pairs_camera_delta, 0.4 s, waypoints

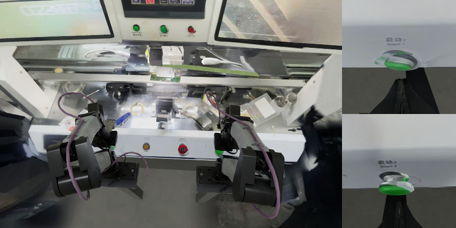R 229 151 872, 0 48 87, 100 5 -3, 0. L -281 141 888, -2 49 87, 100 3 0, 0. Camera 857, -1 -49 -87

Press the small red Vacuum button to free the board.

R: position x=-11 y=-41 z=-33 rotation rx=+10.3 ry=+3.2 rz=+9.5 grip=+32 | L: position x=-58 y=-10 z=-36 rotation rx=+7.9 ry=+0.2 rz=+0.5
